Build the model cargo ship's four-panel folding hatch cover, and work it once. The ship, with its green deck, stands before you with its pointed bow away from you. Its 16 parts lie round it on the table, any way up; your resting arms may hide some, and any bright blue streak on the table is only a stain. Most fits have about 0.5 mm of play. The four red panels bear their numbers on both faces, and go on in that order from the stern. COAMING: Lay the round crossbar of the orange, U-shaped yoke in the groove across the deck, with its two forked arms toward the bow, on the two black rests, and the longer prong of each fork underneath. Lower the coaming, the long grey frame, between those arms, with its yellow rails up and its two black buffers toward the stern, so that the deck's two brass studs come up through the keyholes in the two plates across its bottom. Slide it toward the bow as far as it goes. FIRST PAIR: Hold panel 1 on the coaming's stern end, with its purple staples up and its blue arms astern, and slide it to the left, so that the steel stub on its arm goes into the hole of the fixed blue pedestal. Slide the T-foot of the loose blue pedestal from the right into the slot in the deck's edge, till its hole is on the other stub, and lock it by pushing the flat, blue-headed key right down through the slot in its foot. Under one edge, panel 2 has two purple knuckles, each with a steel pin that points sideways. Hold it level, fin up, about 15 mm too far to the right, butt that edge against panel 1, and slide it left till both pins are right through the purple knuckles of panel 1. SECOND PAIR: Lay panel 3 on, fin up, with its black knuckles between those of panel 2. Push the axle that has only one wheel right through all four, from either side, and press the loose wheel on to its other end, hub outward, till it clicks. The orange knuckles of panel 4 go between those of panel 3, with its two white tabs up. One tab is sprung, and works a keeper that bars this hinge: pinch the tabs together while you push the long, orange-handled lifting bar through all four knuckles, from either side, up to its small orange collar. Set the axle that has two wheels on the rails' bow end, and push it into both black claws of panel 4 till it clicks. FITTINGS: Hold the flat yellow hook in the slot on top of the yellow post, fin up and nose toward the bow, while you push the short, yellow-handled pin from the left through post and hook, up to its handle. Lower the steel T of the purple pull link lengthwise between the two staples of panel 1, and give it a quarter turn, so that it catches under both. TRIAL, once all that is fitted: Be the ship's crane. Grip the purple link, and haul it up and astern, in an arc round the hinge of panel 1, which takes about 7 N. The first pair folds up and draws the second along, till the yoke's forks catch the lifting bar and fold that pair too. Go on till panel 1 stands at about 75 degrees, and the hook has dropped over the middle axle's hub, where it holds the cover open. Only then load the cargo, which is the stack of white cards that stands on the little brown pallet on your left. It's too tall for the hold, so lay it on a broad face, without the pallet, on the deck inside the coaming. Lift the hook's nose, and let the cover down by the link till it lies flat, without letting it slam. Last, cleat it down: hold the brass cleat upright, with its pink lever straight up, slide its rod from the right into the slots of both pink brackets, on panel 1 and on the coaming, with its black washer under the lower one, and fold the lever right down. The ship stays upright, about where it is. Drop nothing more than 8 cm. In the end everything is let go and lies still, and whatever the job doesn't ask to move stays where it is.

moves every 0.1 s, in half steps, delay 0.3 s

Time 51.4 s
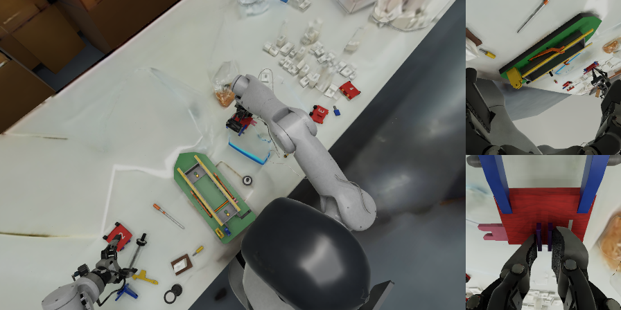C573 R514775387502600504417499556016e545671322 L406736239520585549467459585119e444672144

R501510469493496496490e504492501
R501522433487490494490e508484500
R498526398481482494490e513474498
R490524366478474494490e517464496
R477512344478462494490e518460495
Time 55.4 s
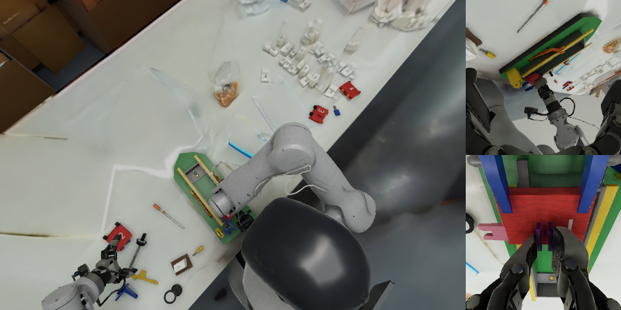C573 R491776278498600501422499437016e538651302 L406736239520585549467459585119e444672144

R494500497
R493500493
R492500490
R490500488
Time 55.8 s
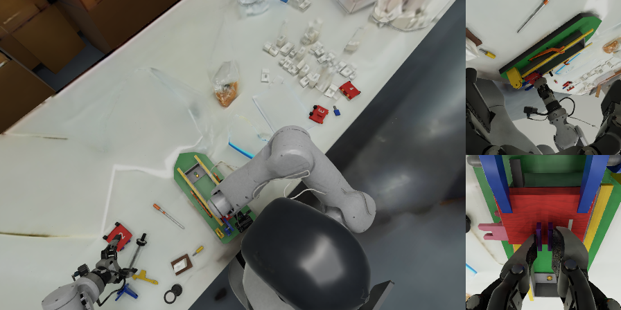C573 R490776277498600502422499437016e537650299 L406736239520585549467459585119e444672144

R490500491
R493500493
R498500496
R498500496
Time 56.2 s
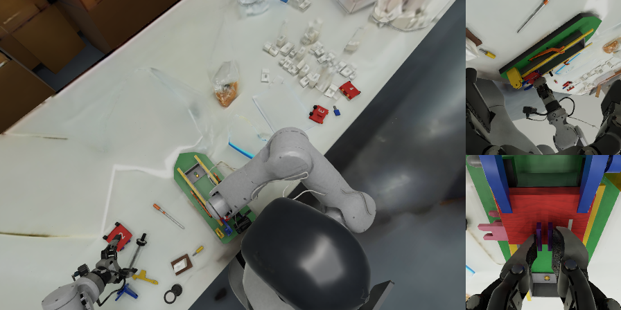C573 R488776276498600502422499438016e536651299 L406736239520585549467459585119e444672144

R498500496
R498500496
R498500496
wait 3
R499500499500500500519
R499500499500500500519
R500502503500500500513
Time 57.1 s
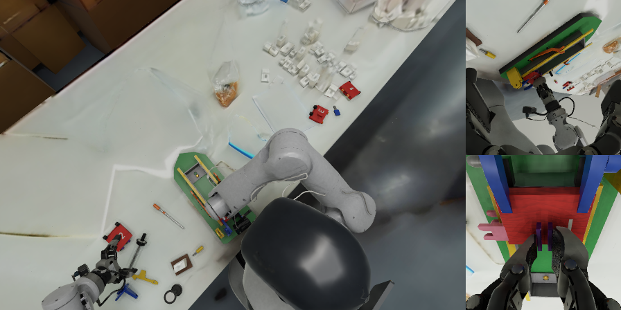C573 R488776276498600502422500437016e536651298 L406736239520585549467459585119e444672144

R503502506
R503486506
R502472507
R500458506
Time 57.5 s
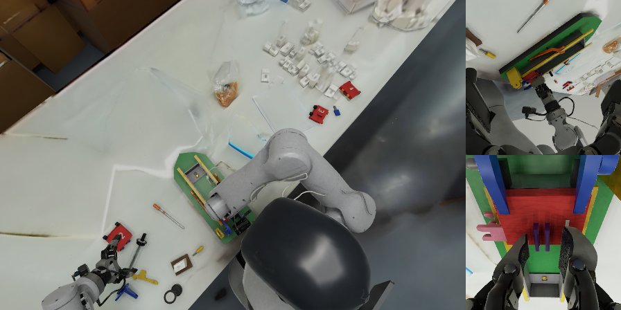C573 R488776275498600501422499437033e536651298 L406736239520585549467459585119e444672144

R500452506
R500458506e519466479
R499466507e514470475
R502484510
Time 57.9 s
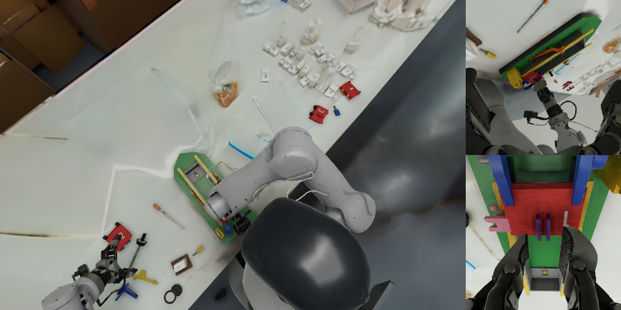C573 R488771275498600501422499437033e538648298 L406736239520585549467459585119e444672144

R502496510
R505500507
R503500506
R503500506
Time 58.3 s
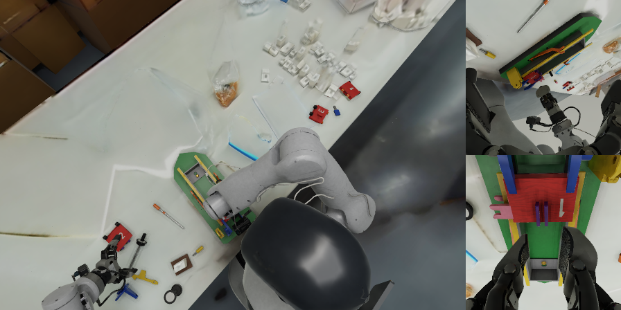C573 R487765275497600501422498437033e541643295 L406736239520585549467459585119e444672144

R503502506
R503502506
R503500506
R502500507
R502500507
R502500507
R505502507
R505502507
R503500506
R500500506
R500500506
R500500506
R503500506
R503502506
R502500504
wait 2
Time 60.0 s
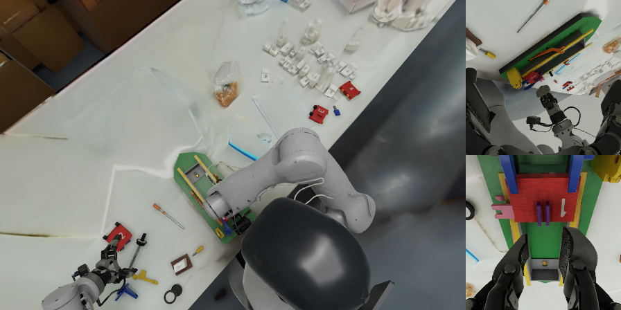C573 R488765275498600501422499437033e541643295 L406736239520585549467459585119e445672144

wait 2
L484506485495500509460
L468510473488502516460
L440516447476504529460
L416520429468504541460
L400520420462506547460
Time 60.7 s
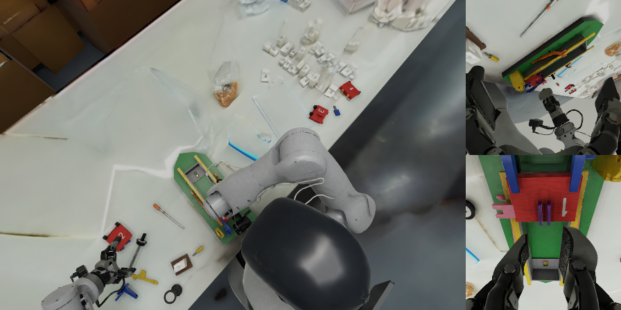C573 R488765276498600501422499437033e541643295 L403736237517587547469460586098e445671144

L396522415460508550469e503472511
L396522418461514551485
L399524418461518551495
L403526425463522550500
